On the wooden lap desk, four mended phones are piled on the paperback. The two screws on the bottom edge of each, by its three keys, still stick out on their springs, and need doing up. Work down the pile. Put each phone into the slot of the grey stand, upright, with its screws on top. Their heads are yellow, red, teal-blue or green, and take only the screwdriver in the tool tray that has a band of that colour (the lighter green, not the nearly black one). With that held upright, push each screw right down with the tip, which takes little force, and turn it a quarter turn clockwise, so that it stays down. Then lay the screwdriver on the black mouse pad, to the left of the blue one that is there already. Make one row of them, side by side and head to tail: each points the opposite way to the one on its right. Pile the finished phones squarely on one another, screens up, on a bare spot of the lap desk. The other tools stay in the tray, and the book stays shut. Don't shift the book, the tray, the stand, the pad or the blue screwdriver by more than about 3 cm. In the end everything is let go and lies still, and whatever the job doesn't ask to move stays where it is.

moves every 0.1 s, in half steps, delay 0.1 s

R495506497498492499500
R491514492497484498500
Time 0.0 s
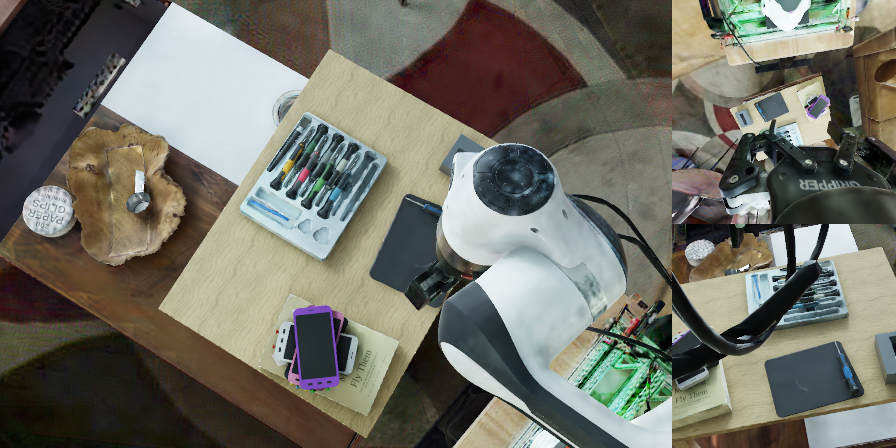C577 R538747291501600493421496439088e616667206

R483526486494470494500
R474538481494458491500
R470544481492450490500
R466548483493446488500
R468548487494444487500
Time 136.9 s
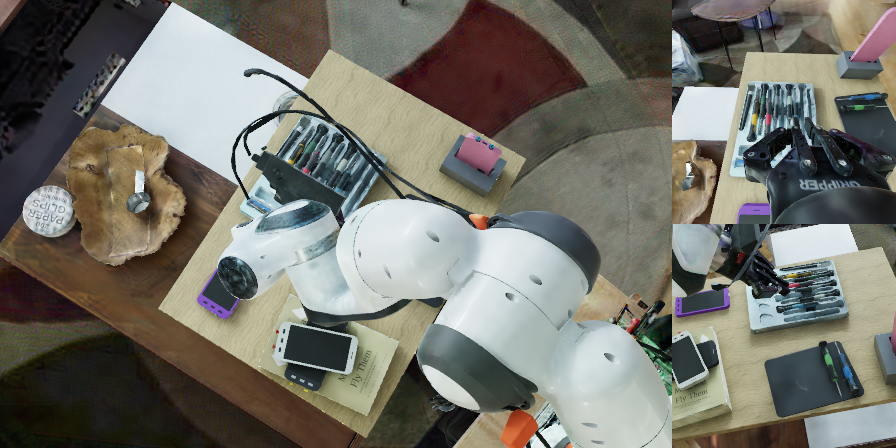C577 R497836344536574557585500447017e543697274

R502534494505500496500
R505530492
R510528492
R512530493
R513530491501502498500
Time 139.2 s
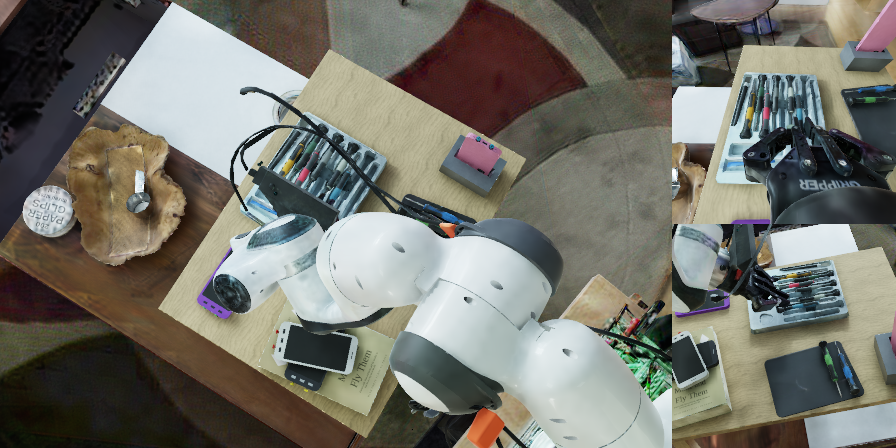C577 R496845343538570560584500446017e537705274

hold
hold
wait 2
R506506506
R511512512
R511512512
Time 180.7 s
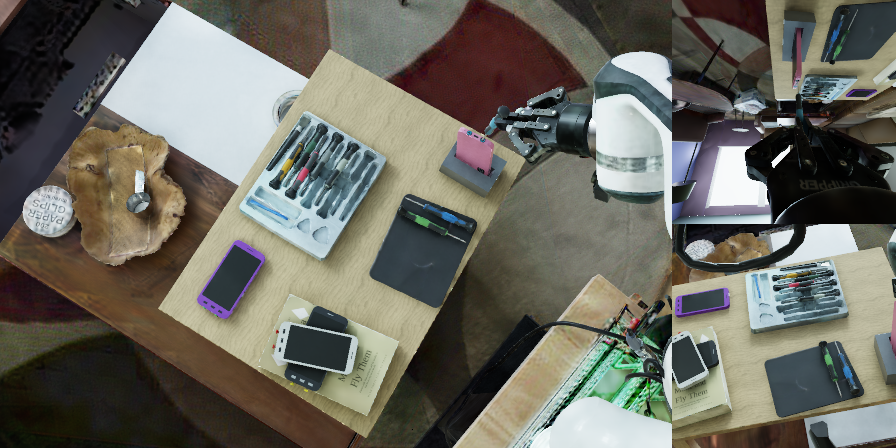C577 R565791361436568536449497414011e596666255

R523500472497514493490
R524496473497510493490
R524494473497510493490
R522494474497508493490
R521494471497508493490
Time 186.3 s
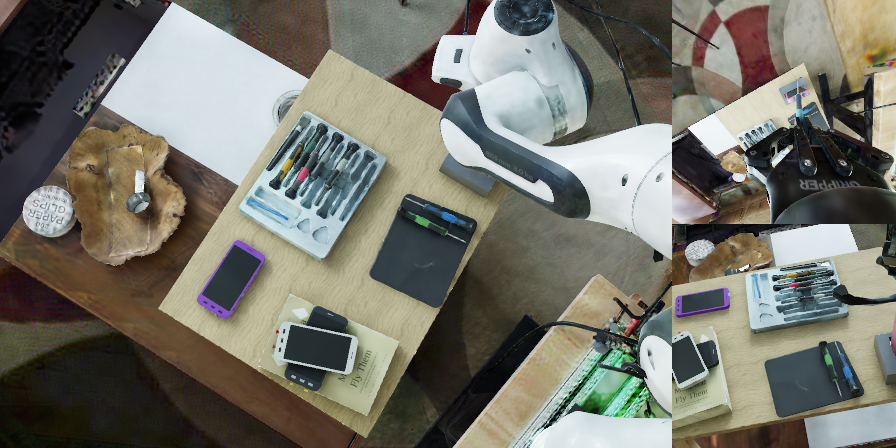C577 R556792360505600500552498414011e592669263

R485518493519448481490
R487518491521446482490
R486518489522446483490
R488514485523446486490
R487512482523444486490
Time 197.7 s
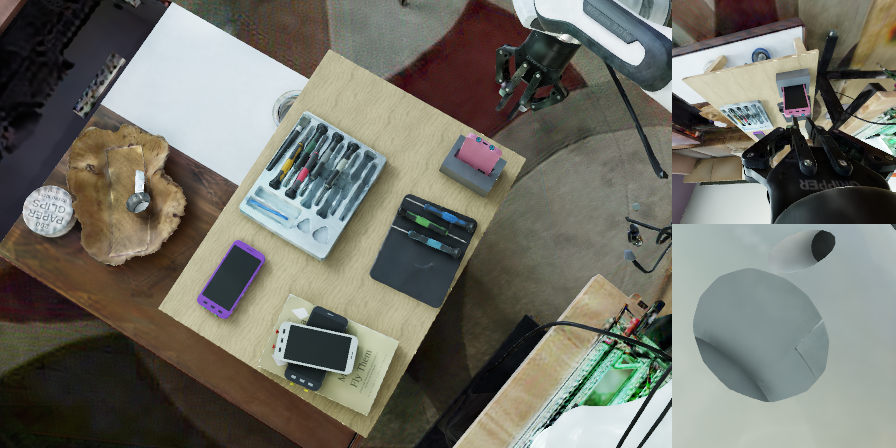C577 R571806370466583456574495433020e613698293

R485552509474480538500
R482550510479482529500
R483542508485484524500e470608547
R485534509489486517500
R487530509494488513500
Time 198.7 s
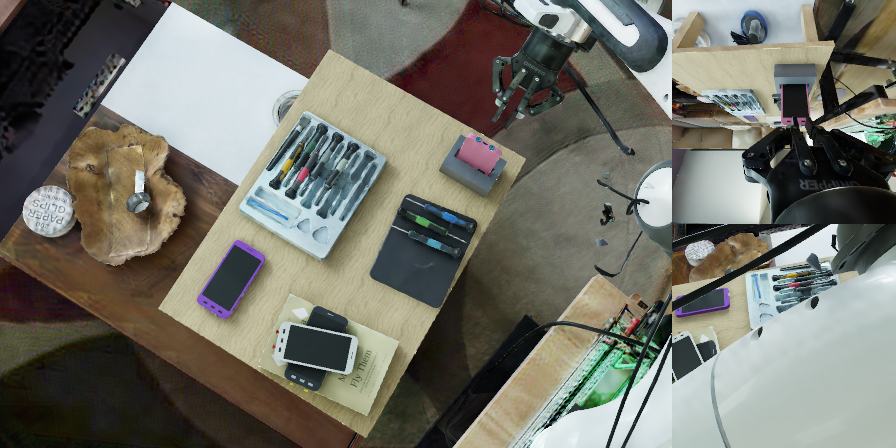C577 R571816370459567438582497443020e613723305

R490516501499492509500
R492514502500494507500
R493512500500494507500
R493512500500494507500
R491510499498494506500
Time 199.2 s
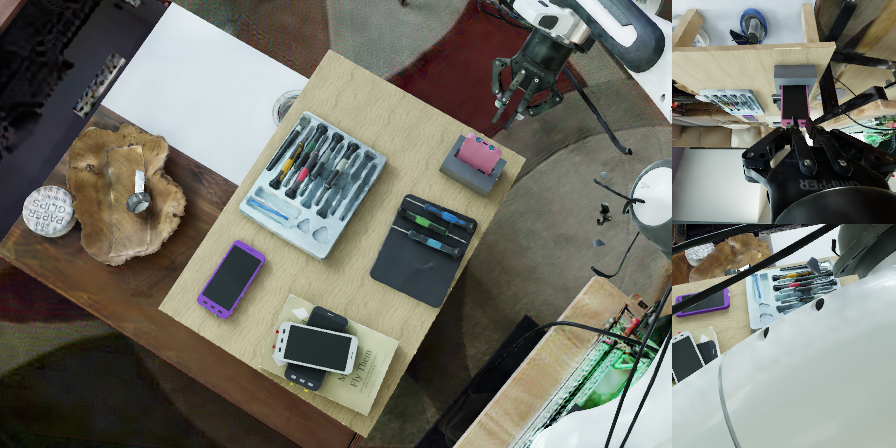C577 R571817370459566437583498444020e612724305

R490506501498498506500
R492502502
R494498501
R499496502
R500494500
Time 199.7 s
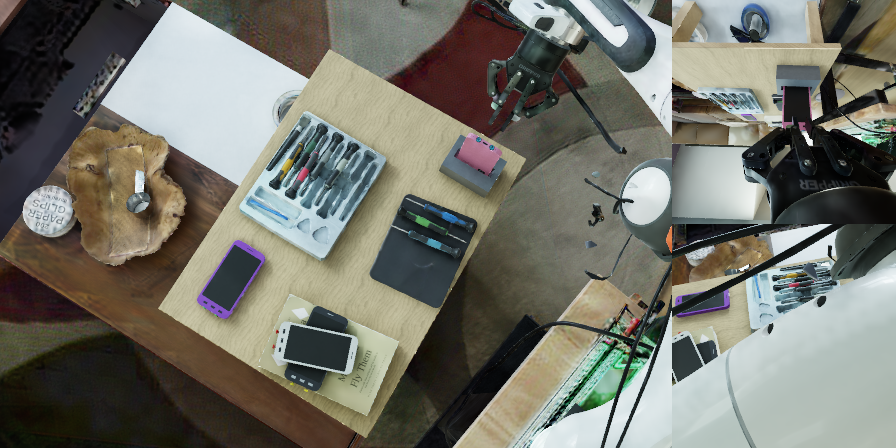C577 R570819370459565436584500446020e611727306

R500496500
hold
hold
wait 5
R499502494500500500540
R497502493500500500540
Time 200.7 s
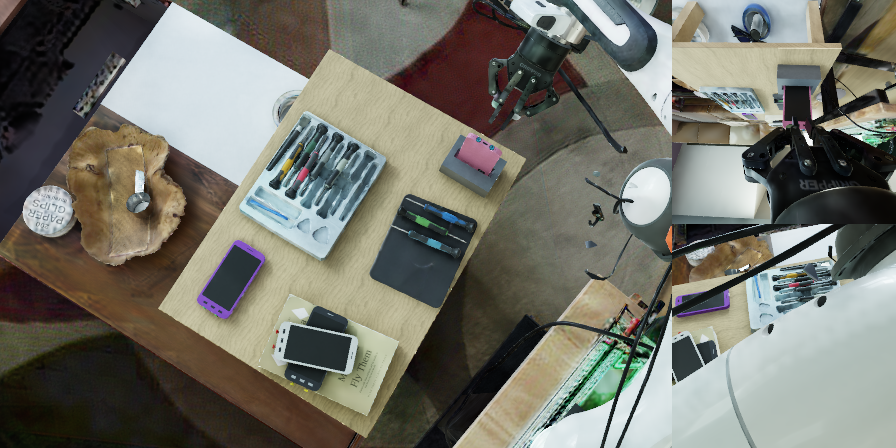C577 R570819370458564436584500445021e611727306

R496504491500500500540
R496506491500500500540
R495508490500500500540
R494508491501500498536
R493508493503500499527
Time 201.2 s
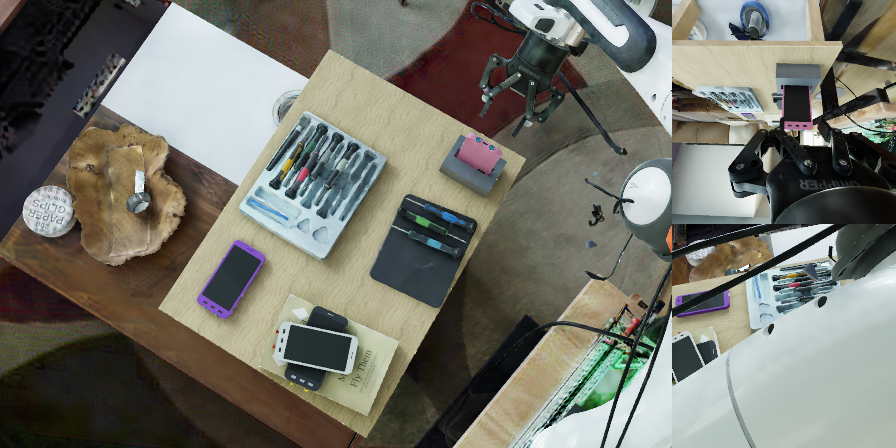C577 R570819369458564435584500446067e611727306

R494508494503502499517
R491512492503502499507
R489518491
R484530485
R481538481
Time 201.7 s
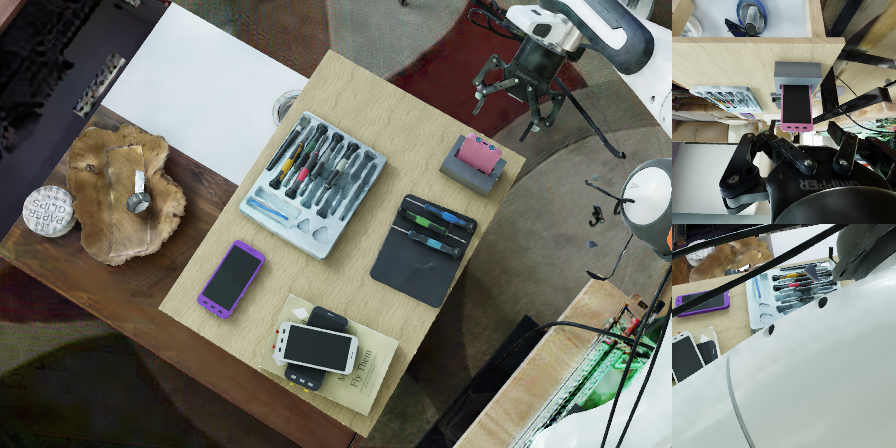C577 R569821367458563434584499446088e611727306

R481538481
R484534480
R489522488
R492518490
R493514493506500499500
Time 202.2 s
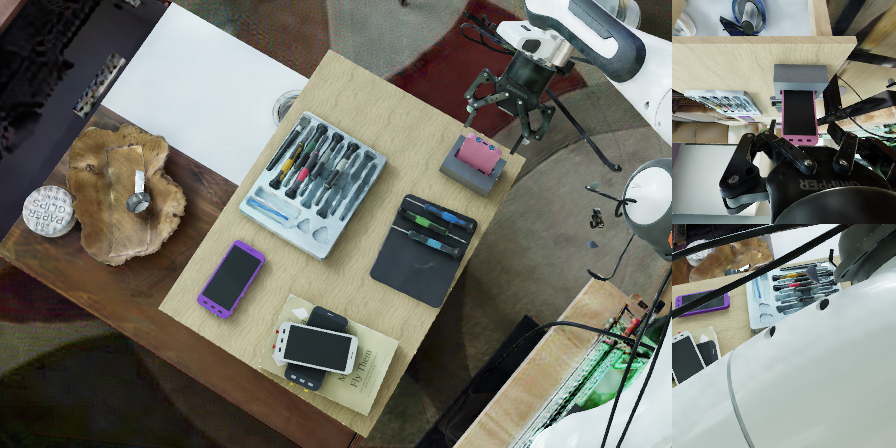C577 R566827363458562434584499446088e612727306

R491514492506500499500
R491516492506500499500
R493512493507500497500
R493512493507502497500
R493512493507502497500
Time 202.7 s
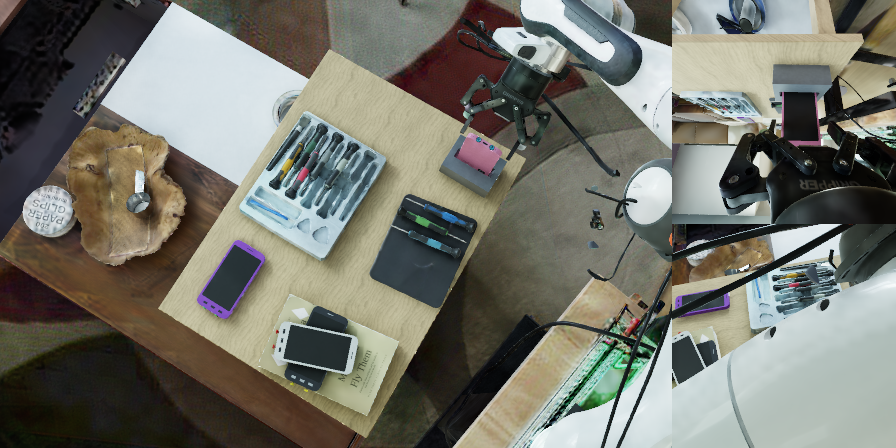C577 R565830362458562434584499446088e612727306

R496506495507500497500
R498502496506500499500
R498500499506500499500e512482493
R499500502508500498500
R499500502507500497500
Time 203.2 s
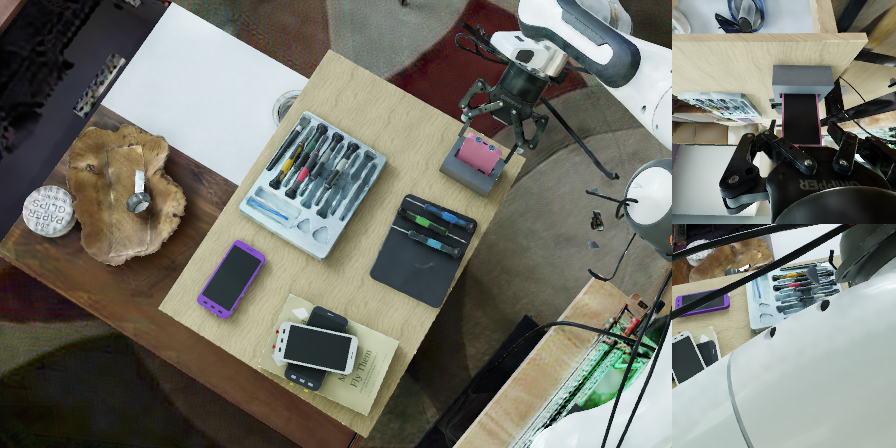C577 R564831361458562434584499445088e612727306

R500500500507500497500
R501500498505500496500
hold
R504500498
hold
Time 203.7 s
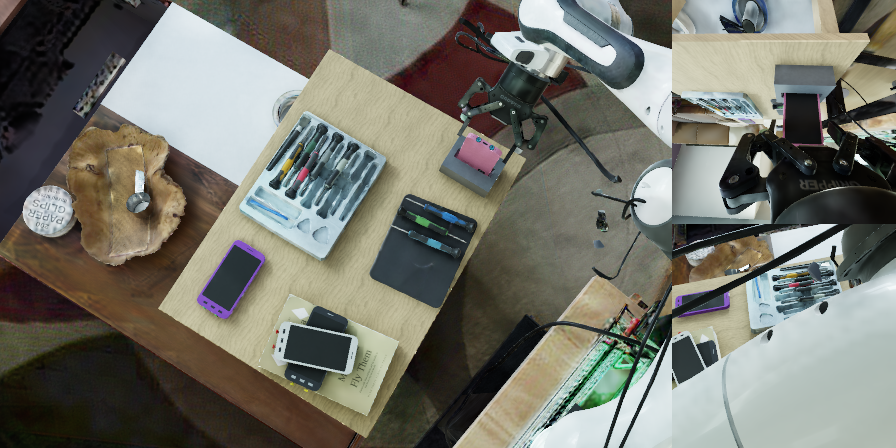C577 R564830361457563436583500445088e613725305

hold
hold
hold
hold
hold
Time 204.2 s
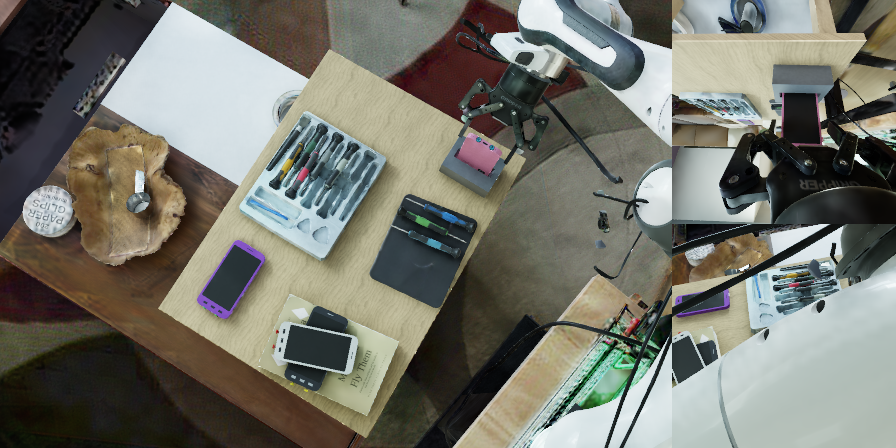C577 R564830361458564436584499445088e613724305

R499502502500500500460
R499502502500500500460
R499502502500500500460
R498502503502500501460
R499502502501500503460
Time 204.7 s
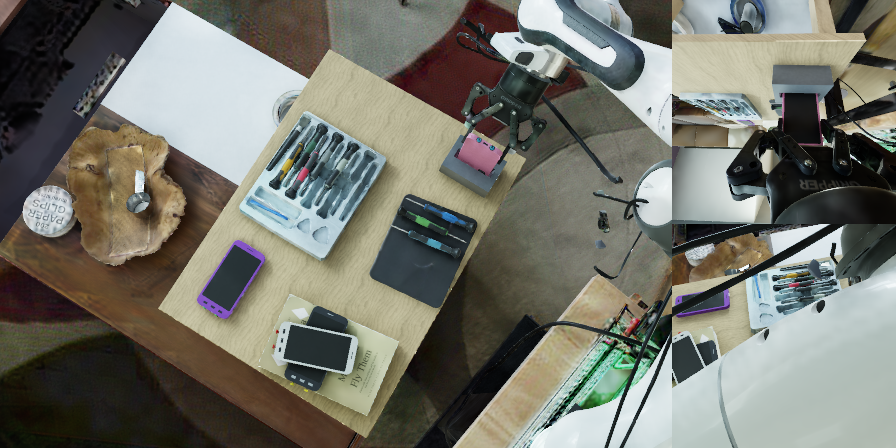C577 R564830361458564436584499445067e613724305

R499502502499500502460
R499502502499500502460
hold
hold
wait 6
R500488500
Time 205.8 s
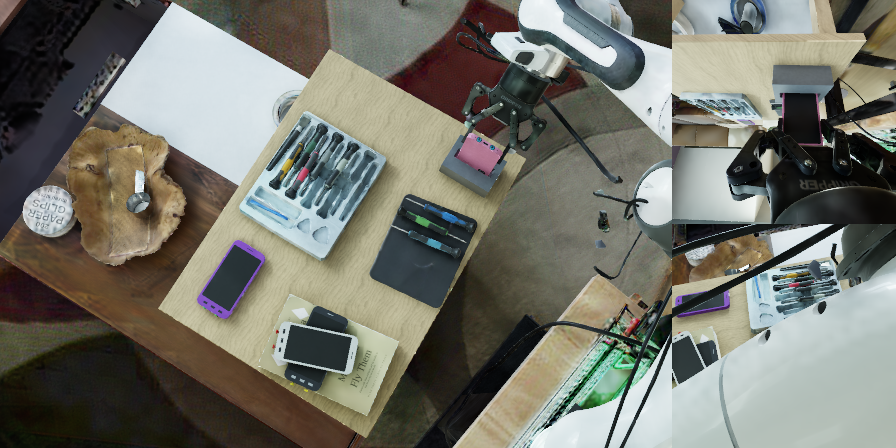C577 R564830361458564436583499445067e614724305

R502474501
R502450501
R503426499
R481412485509500494490
R456404472516500489490
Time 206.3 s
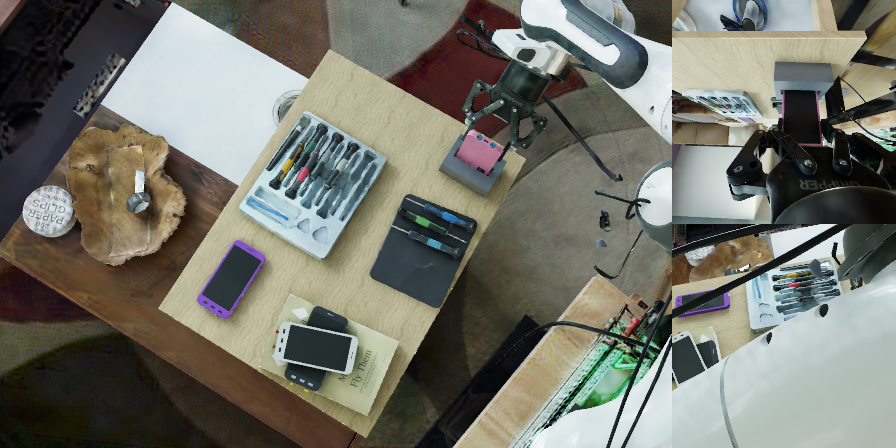C577 R564828361457564436583501445067e614723304

R433422457524498482490
R419446441528498478490
R417470426529500473490
R451484428520500477490
R459494426521502475490
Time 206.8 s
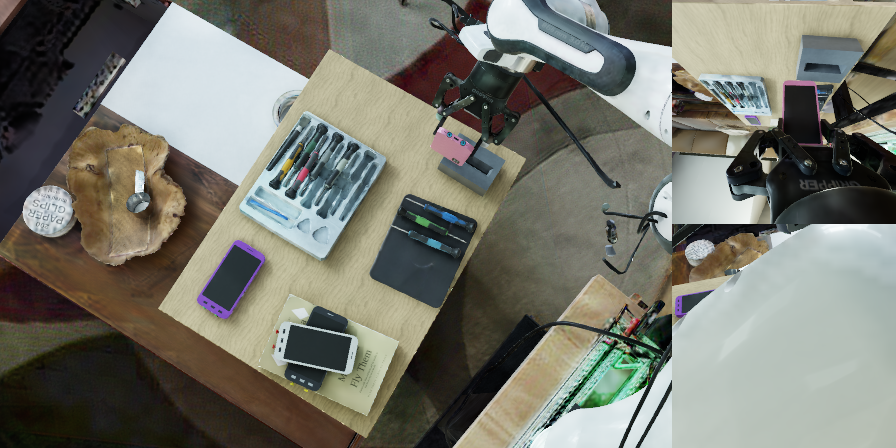C577 R548818359462575446584504446067e611707299

R459500434523504475490
R449502434528504475490
R464498441522502476490
R465498440523500475490
R464502441527500472490
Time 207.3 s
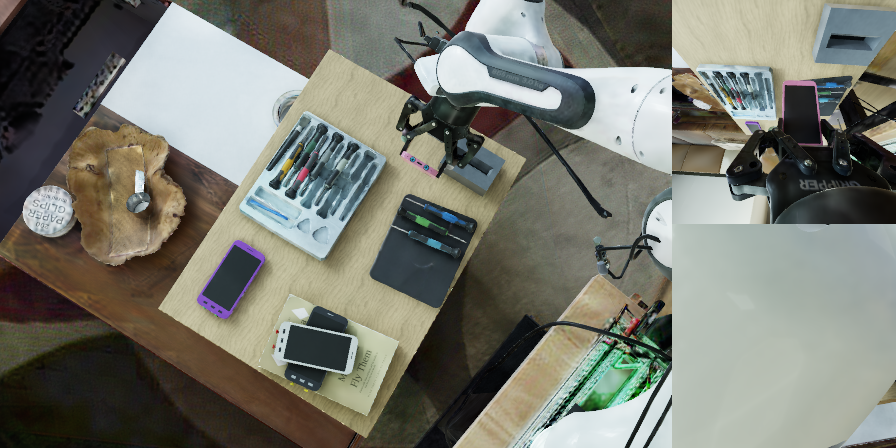C577 R535820351469584456584503446067e604696294

R457506441532502473490
R471504448525502476490
R470502447527502477490
R469504452528502475490
R463508450532502473490
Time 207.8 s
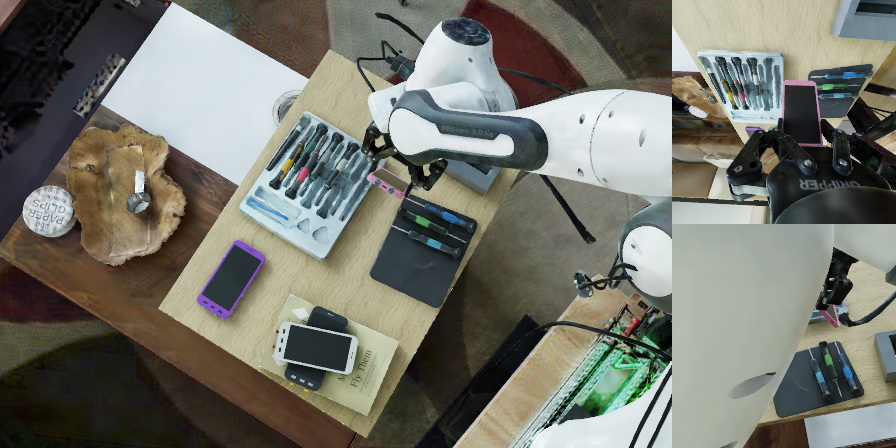C577 R522822344477592468585502447067e595690290

R478506457527502477490
R475506458530502476490
R474506462531504477490
R465508461535504475490
R478502467527504480490
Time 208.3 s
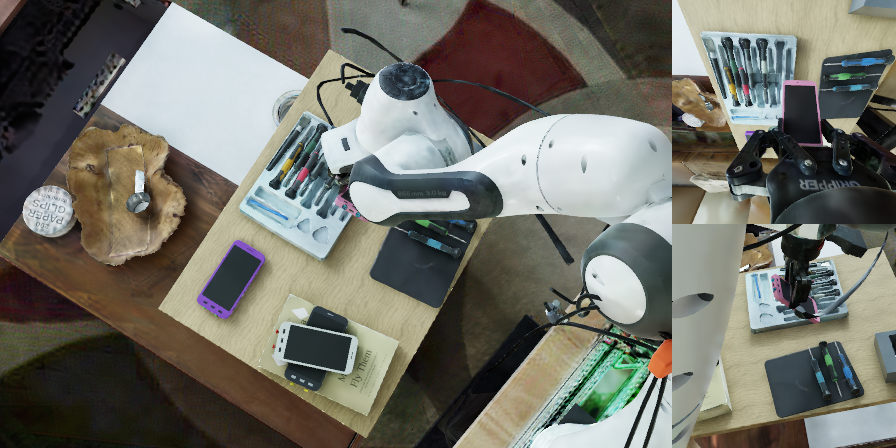C577 R509826336488598481585501448067e584687287

R472500466529504481490
R469498471532504480490
R461502468535504479490
R472496473529504485490
R465496473529504485490
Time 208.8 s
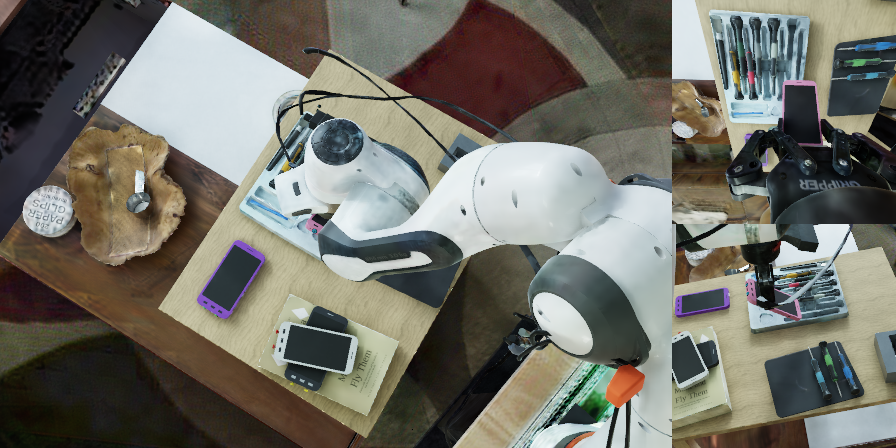C577 R498830329500600496586498448067e570686282

R461496480531504484490
R449498479534504484490
R458496485526504488490
R452500481527502487490
R453506484529504485490
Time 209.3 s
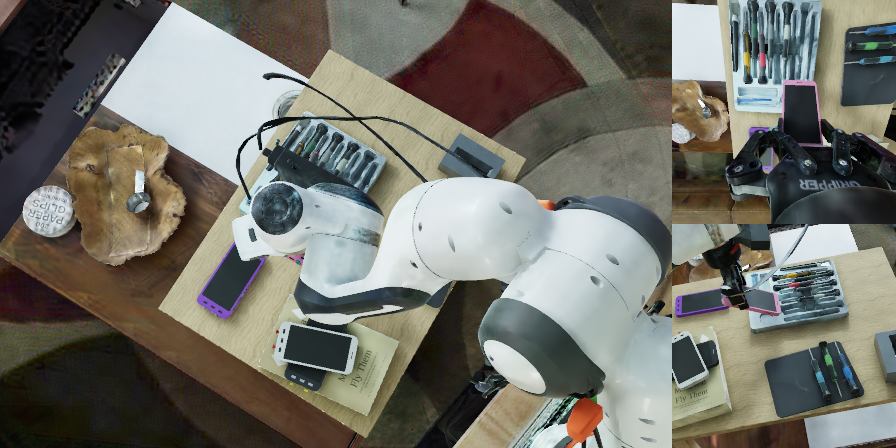C577 R486833321508599512586499449067e557688276

R447512483531504482490
R458508487526504486490
R453508489527504484490e433526457
R449510491530504483490
R439510487532504483490
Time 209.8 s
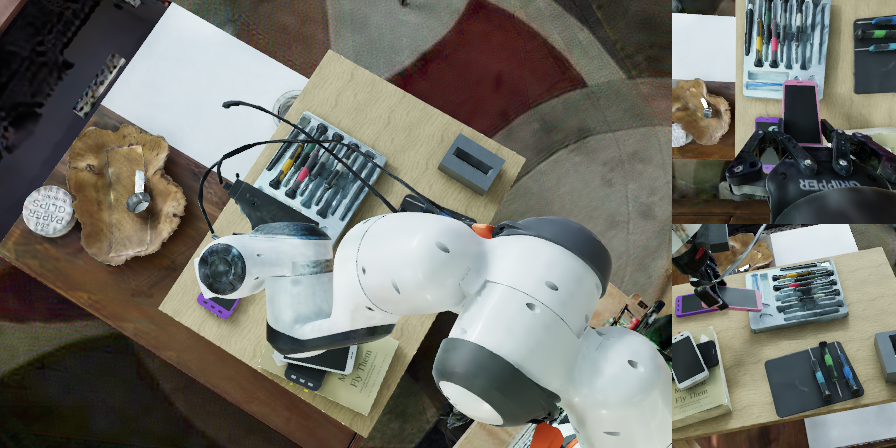C577 R475837315516595525586499449067e545693271

R450506492527504487490
R447508490527504487490
R445510493529504485490
R434512491532504483490
R447508497527502487490
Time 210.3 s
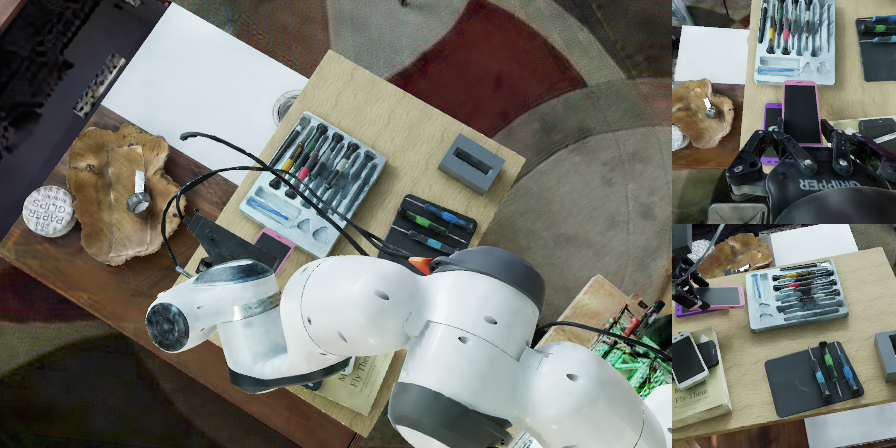C577 R464841309525589539586498449067e533701264

R447510494526502488490
R452510500525502490490
R456506505525504490490
R466500509521504492490
R472502511518502495490
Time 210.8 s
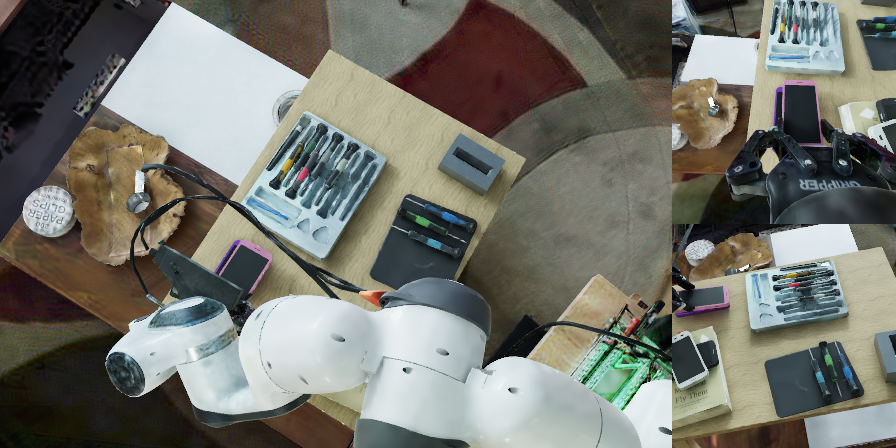C577 R454846303531582549586498449067e523713258

R479502515517502496490
R486496517514502497490
R493496519513504499490
R498494518511504498490
R501492517510502499490
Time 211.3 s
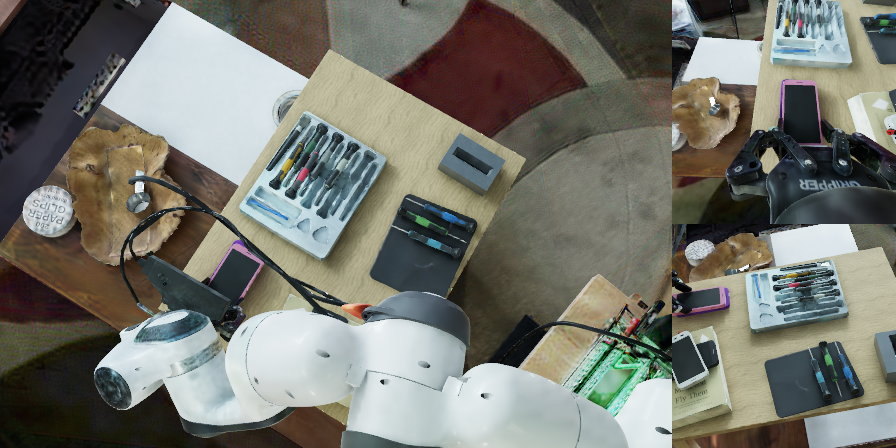C577 R451850303533579552586498449067e520720255

R502496515510502499490
R502500515507502500490
R503502514507502500490
R503504514507502500490
R504502512507502500490
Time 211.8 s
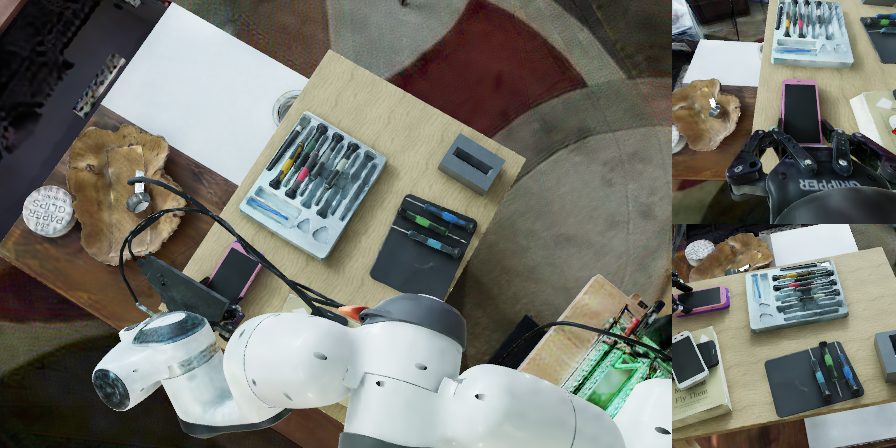C577 R450851303533578553586498449067e519721255

R504502512
R504502512
R504502512
R505502510
R505502510
R505502510
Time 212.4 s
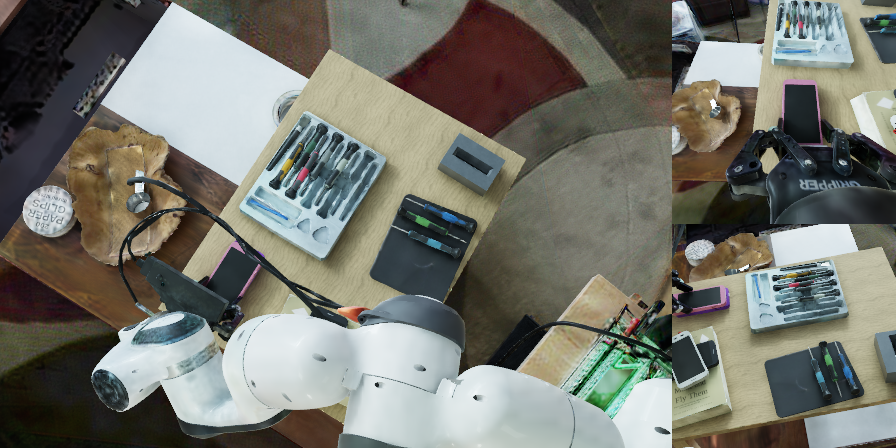C577 R450851304533578554586499448067e519722254

R505502510
R505502508
R505502503
R504502500
R504502500
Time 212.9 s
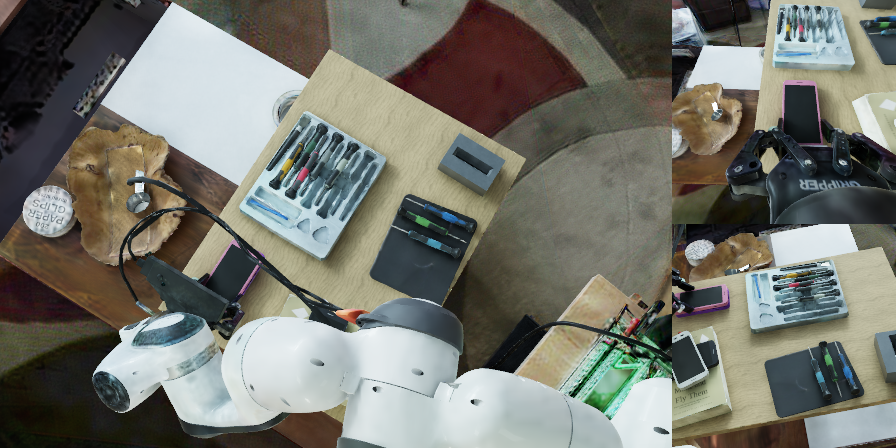C577 R450851305533576555585500448067e518722254

R504502500
R504502500
R504502500
R503502499
R504502498
R504502498
R504502498
R504502498
R504502498497500501521
R504502498497500501521
R504502498497500501521
R499496497497500501513
R492488497
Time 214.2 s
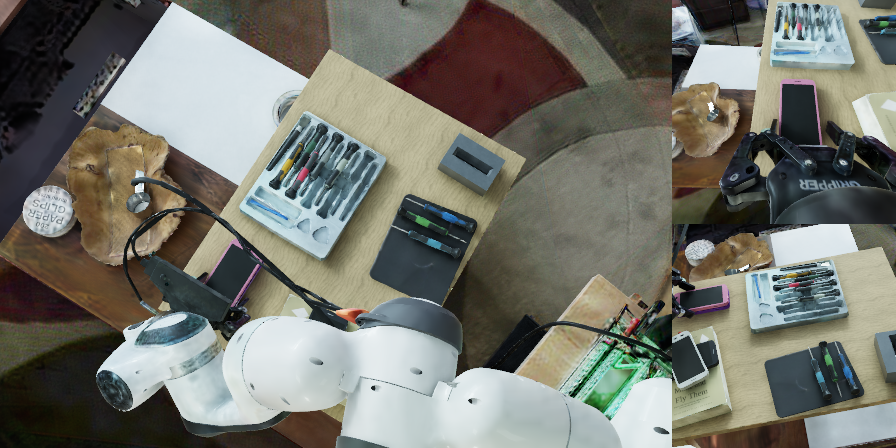C577 R452853305535576555585499448087e518723254

R489484498
R490484496
R493486496
R496490495
R500496496
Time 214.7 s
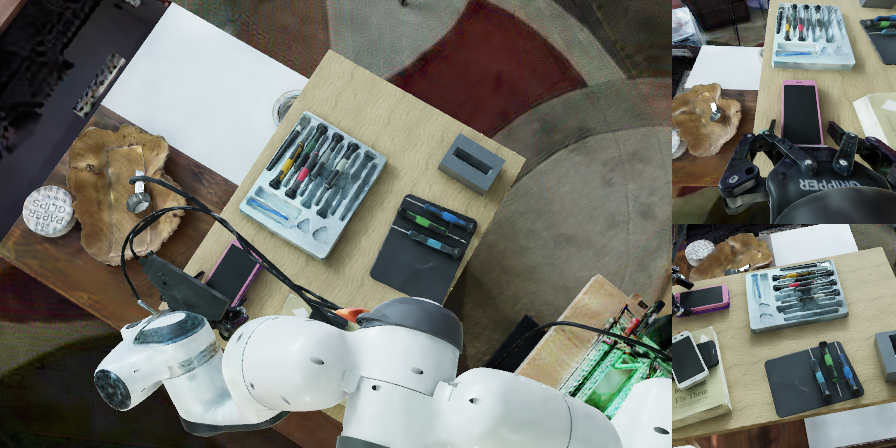C577 R450851305534576555585500448088e518723254

R504500498
R507502497
R505482496
R503462492
R507442485498508499500
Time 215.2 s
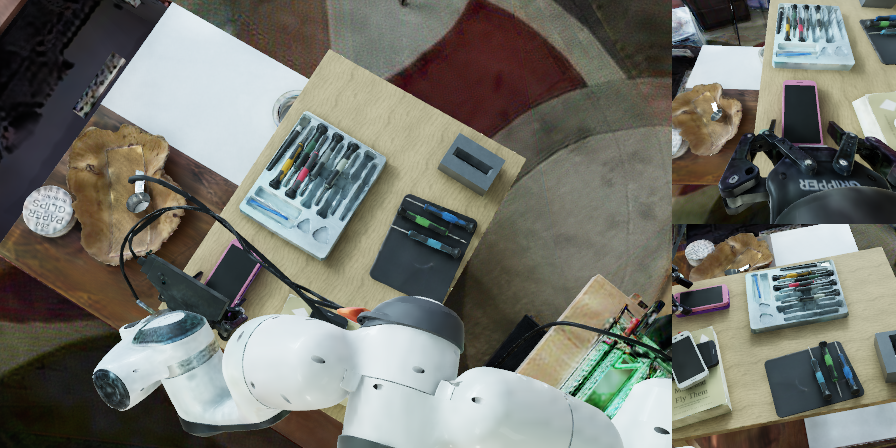C577 R450850305533577555585500448088e519722254

R517428480499518497500
R534428472499534497500
R546432465500546496500
R552442460502554497500
R553448458502558497500
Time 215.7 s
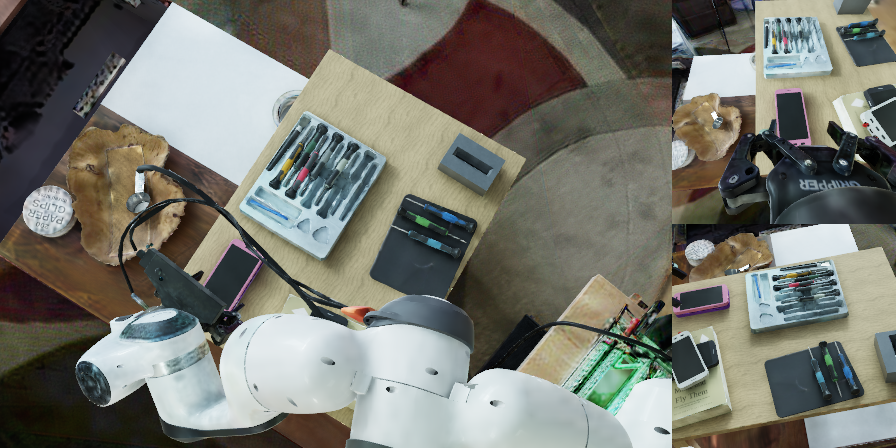C577 R452839301540578548577500436088e521715254

R553454458502560497500
R549456460502560497500
R546456461502560497500
R543458459502560497500
R543460459502560497500
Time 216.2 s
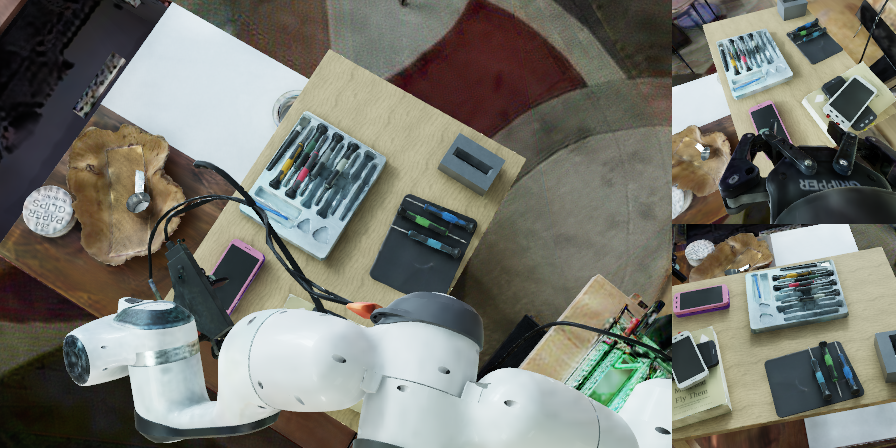C577 R462832294555578531550500413088e522711254

R542460456502560497500
R542462456500562496500
R545462455500562496500
R544464457502558494500
R545468460502554494500
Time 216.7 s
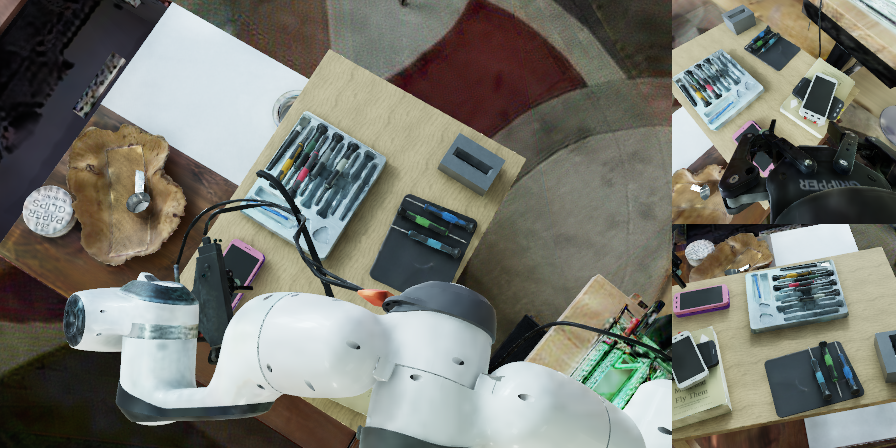C577 R469826288562578509515499401088e525708256

R540474464502544494500
R537478464502536494500
R535482468502532494500
R531484470502528494500
R529486473502524494500
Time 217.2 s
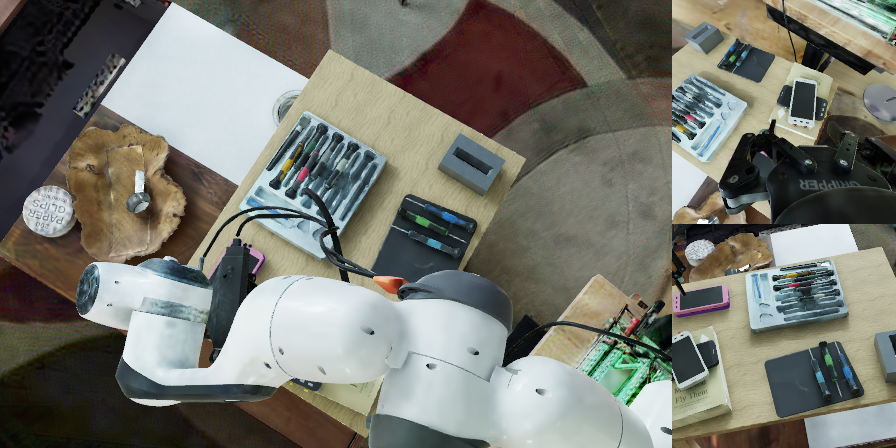C577 R474823283562578494491499400088e528705259

R525490476500520496500
R524496477500518496500
R520500480500516496500
R514500485501514498500
R508500488501510498500
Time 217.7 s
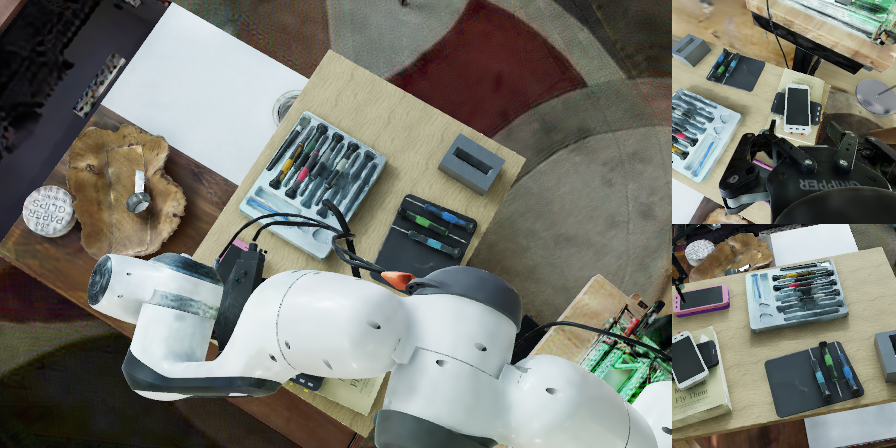C577 R478823281563577488482499402088e529703259

R504498490503508499500
R499498490503506499500
R499498490
R498498492
R500498493
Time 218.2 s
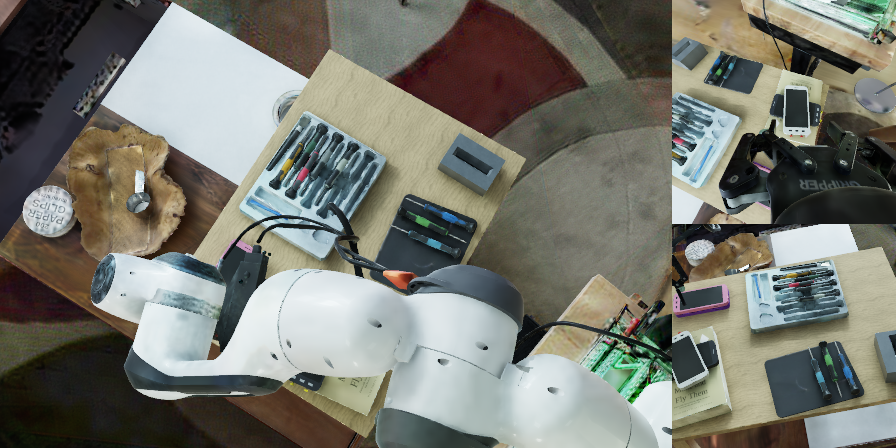C577 R479823280563576487480499402088e530702260

R500498496
hold
hold
hold
hold
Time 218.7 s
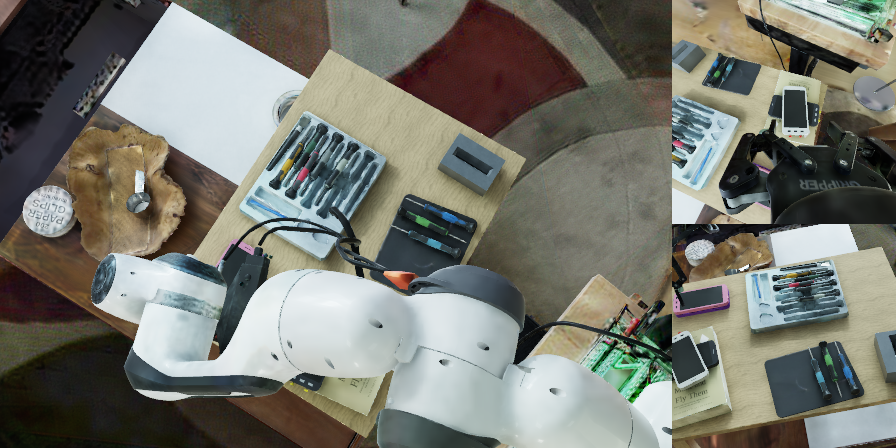C577 R479823279563576486478500402088e530702259

R508516498
R517532496
R532552494
R541560495
R542560498
R531544503
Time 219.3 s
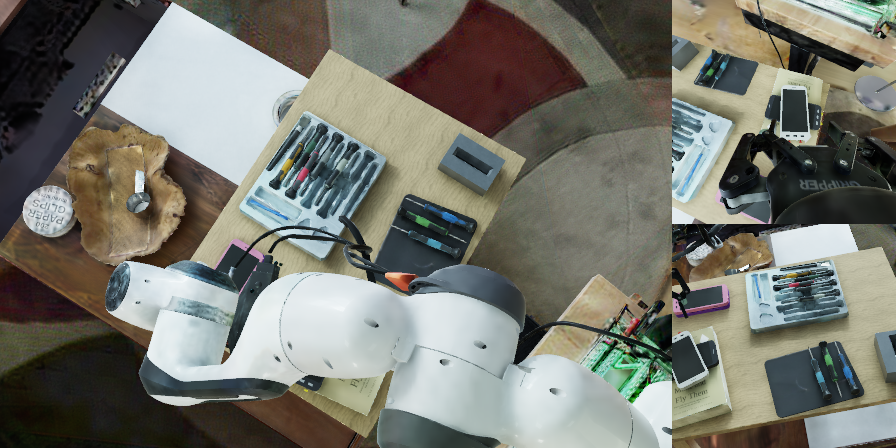C577 R483829277563577486478500402088e530702260

R523538505
R516536508
R513536509
R512536508
R511534509
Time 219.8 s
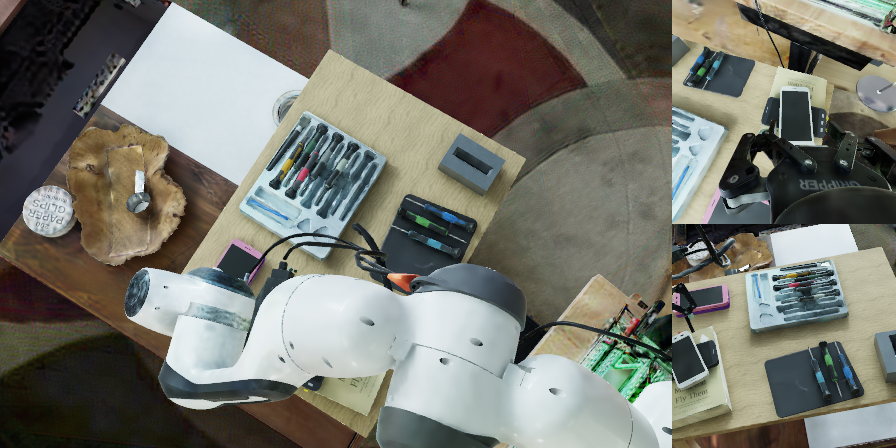C577 R487835276563577485478500402088e530702260

R507532512
R504530512
R501528513
R500526514
R499526513
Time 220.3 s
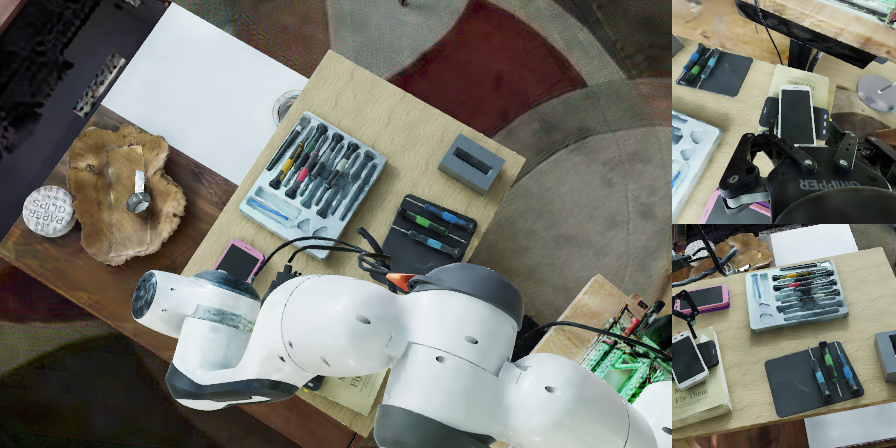C577 R488838275562577485478499403088e529703260

R499522513
R498520515
R498516515
R498514515
R498514515
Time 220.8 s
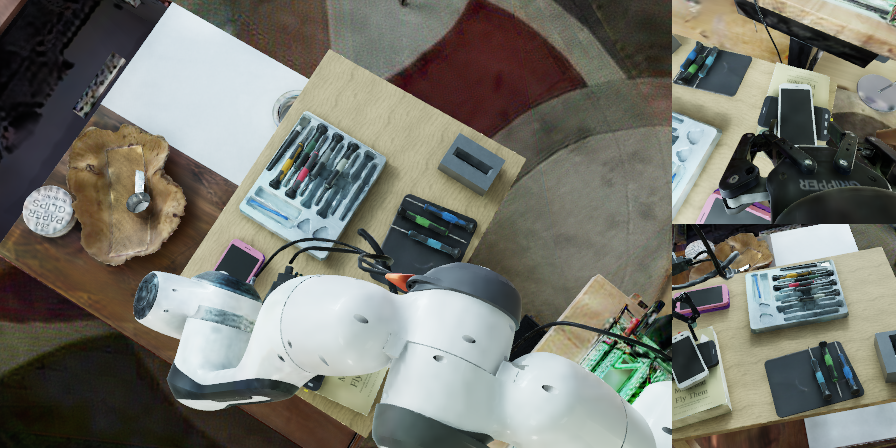C577 R489840275562577485477499403088e529704261

R498514515
R498514515
R496510514
R495506508
R495502504
hold
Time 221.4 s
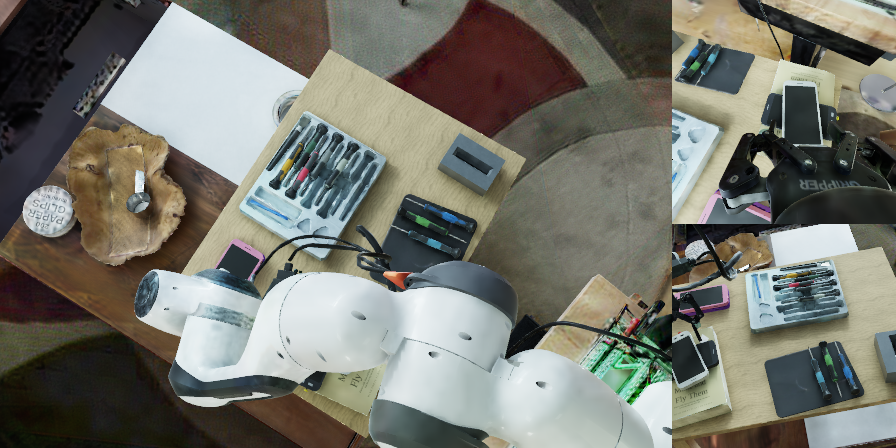C577 R488842277563577486478500402088e528706261

R499496497
R502496497
R502496497
R502496497
R502496497
R504496498
R503496499
R504496500
R504496500
R503496499
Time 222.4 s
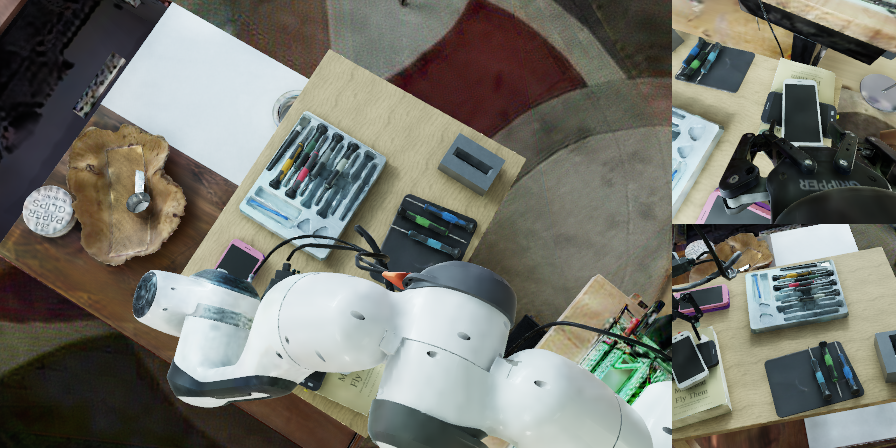C577 R488842277563577486479500402088e528706261

hold
hold
hold
R500498500500500500460
R500498500500500500460
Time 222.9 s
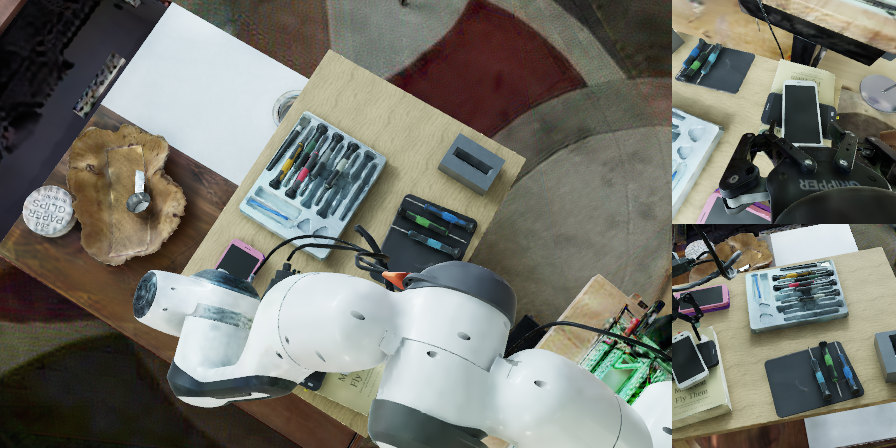C577 R488842277563576486479500402087e528706261

R500498500500500500460
R500498500499500502460
R500498500499500502460
R500498500499500502460
R500498500500500500460
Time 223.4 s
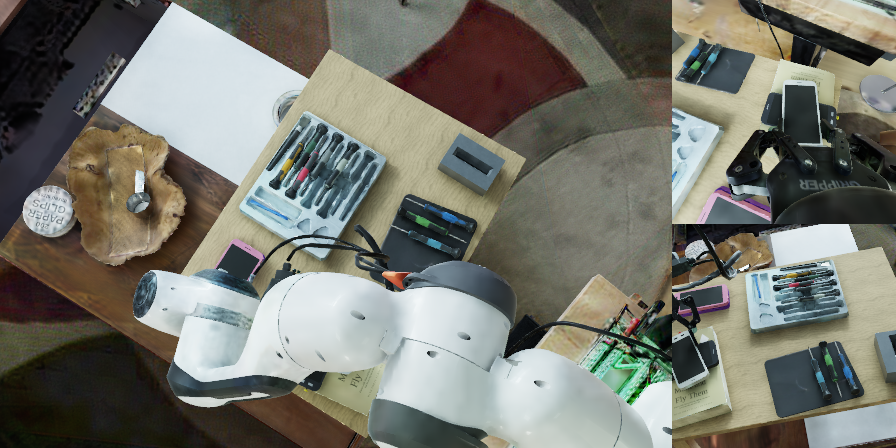C577 R488842277563576486479500402067e528706261

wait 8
R505486503501498503490
R507474507501496506490
R528464527502488515490
R545458545504480524490
R543468540502482523490
R555470544502480527490
